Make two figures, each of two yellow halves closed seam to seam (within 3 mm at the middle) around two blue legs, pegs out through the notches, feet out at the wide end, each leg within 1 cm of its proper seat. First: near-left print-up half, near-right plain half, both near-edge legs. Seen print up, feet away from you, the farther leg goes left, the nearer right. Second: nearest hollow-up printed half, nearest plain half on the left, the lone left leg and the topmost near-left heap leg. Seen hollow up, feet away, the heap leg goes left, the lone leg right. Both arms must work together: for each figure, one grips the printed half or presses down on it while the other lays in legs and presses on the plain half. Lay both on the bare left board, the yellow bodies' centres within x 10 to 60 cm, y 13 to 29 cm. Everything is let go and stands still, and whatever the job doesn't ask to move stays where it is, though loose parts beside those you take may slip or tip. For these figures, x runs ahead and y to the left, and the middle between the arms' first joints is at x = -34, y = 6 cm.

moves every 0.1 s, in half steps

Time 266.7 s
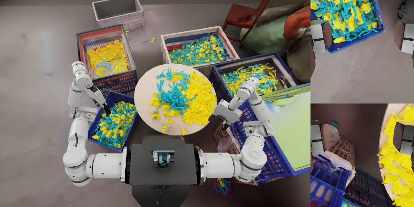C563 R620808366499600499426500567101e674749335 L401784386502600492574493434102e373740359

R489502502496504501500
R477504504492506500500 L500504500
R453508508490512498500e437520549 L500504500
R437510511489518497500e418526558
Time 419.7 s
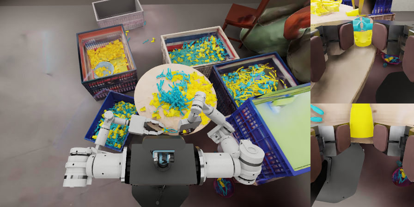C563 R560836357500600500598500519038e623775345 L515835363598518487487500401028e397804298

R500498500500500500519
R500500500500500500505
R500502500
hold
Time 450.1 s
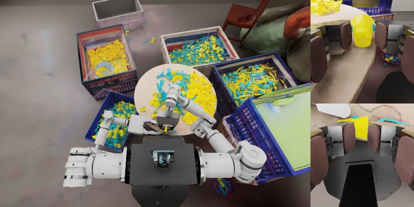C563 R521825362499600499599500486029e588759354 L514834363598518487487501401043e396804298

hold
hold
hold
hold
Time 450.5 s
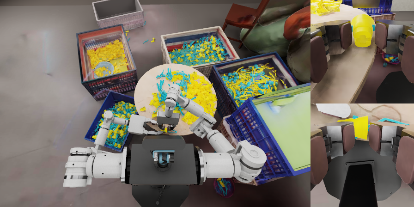C563 R521825362499600499599500486030e588759354 L514834363598518487487501401043e396804298

hold
hold
hold
hold
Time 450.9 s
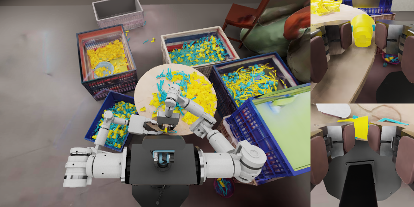C563 R521825362499600499599500486030e588759354 L514834363598518487487501401043e396804298

hold
hold
hold
R484500503500502500508 L497500500
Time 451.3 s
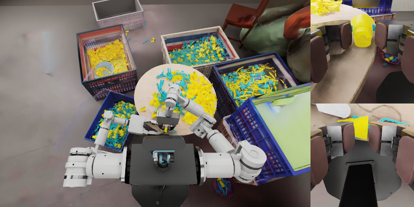C563 R520825362499600499599501486033e588759353 L514834363598518487487501401043e396804298

R468500507501502499508 L494500500
R464498508501502499515 L494500500
R464498508500502500512 L493500501
R468500507 L496500501500500500494
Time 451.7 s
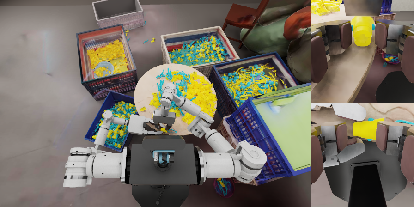C563 R513825364499600499599500484051e583756353 L514834363598518487487501401039e396804298

R473502506500502500500 L499502501500500500494
R484508503 L500500500500500500495
R494512500 L500500500500500500495
R499514499 L500500500500500500507
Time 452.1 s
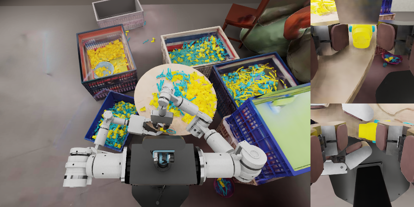C563 R510826365499600500599501483051e581755353 L513834363598517487487500401028e396804298

R500514500
R500508500
hold
hold
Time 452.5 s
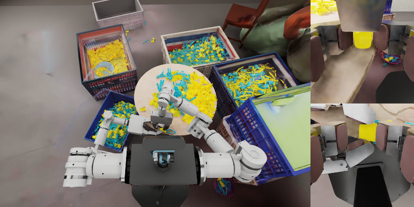C563 R510827364499600500599501483050e581756352 L513834363598517487487500401029e396804298

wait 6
R500502500
hold
hold
hold
R500506500
R500506500
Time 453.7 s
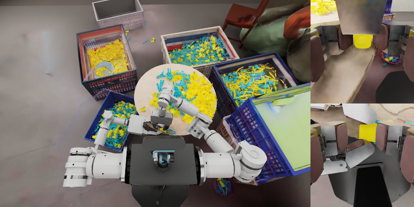C563 R510828364499600500599501484050e581756352 L513834363598517487487500401029e396804298

R500504500
R500504500
R501504499
hold
